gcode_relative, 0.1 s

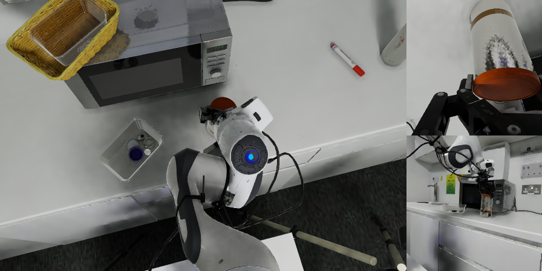R 500 -144 128, 59 -4 -81, 27 95 15, 77. Camera 140 -8 1050, 31 -7 -95, -22 -97 0

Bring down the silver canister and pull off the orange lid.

G91 G1 X-0.1 Y-0.3 Z0.4 A-0.1 B0.0 C0.1 S60.3
